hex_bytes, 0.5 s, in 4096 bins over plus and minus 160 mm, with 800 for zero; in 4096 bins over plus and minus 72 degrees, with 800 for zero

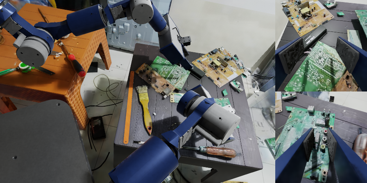R 314 512 235, 63 74 23, 29 5 -95, 23. L 227 479 467, 67 74 0, 0 0 -100, 59. Camera 567, 7 84 55, 100 -8 0

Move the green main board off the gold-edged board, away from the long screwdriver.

91E9DEA418068167F4FFF7E4CBE8DB8056F28184E8
